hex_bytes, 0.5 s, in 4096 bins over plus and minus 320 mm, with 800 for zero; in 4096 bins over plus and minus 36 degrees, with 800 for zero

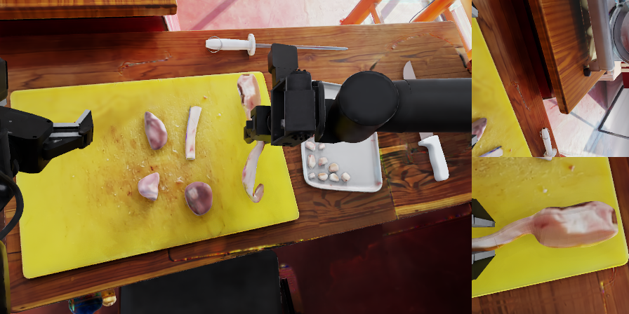R 204 629 230, 0 100 10, 100 -1 1, 25. L -150 487 206, 18 58 79, 98 -2 -21, 107. Camera 705, 23 93 27, 97 -24 0

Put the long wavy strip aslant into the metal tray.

80A8237C9800800800C9E800800800800800800000
